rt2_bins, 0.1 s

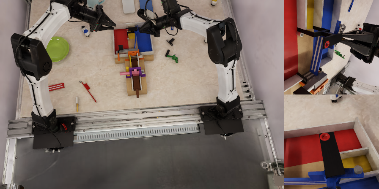R 430 -51 89, 8 85 -51, 98 -16 -12, 10. L 414 85 160, -6 -80 -60, 29 -59 76, 18. Camera -143 -11 912, 28 -2 -96, -8 -100 0

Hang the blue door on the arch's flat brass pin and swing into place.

0 129 128 128 129 128 132 255 128 128 128 128 128 128 206
